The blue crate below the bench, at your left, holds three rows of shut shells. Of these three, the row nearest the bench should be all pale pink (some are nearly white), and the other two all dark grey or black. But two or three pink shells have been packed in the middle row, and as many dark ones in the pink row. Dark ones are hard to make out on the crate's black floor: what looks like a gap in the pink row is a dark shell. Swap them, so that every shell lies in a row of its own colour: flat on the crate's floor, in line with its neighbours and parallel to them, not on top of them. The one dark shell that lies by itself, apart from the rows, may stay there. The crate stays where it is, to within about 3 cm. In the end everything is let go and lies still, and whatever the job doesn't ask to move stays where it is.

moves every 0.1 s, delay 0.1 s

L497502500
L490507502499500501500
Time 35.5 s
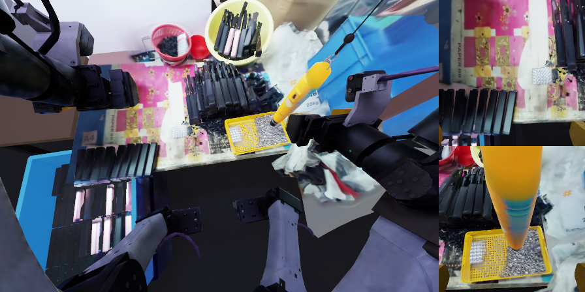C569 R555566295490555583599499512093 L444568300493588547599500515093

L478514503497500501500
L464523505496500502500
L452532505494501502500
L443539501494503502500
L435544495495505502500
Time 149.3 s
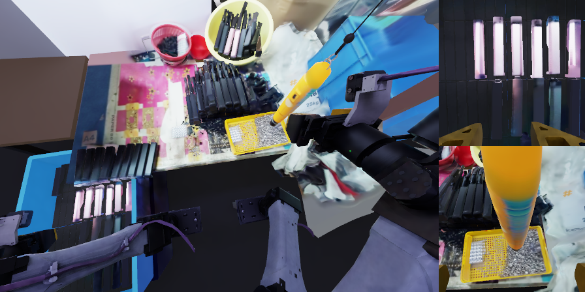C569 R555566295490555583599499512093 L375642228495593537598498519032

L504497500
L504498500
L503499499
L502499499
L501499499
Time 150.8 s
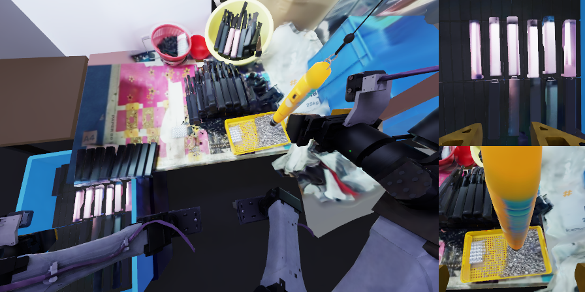C569 R555566295490555583599499512093 L376641228497593537598496518032

done
